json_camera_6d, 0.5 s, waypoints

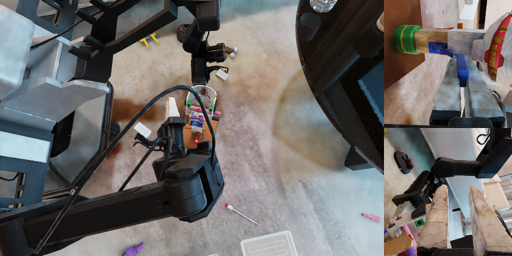R -62 -70 737, -12 -93 34, 32 -36 -88, 20. L 29 -91 937, 3 100 -6, -8 -6 -100, 9. Camera 987, 0 -33 -94
{"right": {"position": [-0.062, -0.070, 0.737], "rotation": [-0.939, -0.005, -0.343, 0.322, -0.356, -0.877], "gripper": 0.020}, "left": {"position": [0.029, -0.091, 0.937], "rotation": [0.996, -0.038, -0.076, -0.078, -0.059, -0.995], "gripper": 0.009}}

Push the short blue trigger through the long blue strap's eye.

{"right": {"position": [-0.062, -0.070, 0.737], "rotation": [-0.940, -0.005, -0.342, 0.322, -0.356, -0.877], "gripper": 0.020}, "left": {"position": [0.027, -0.084, 0.939], "rotation": [0.996, -0.035, -0.081, -0.083, -0.058, -0.995], "gripper": 0.000}}
